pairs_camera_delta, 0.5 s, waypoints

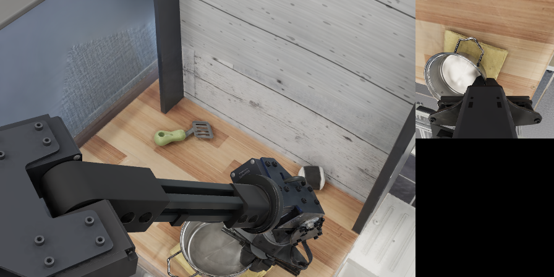R 54 141 599, -20 51 84, 85 51 -11, 6. Camera 610, 0 -60 -80

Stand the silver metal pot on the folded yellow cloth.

position x=+7 y=+7 z=+9 rotation rx=+0.4 ry=+1.0 rz=+0.1 grip=-6
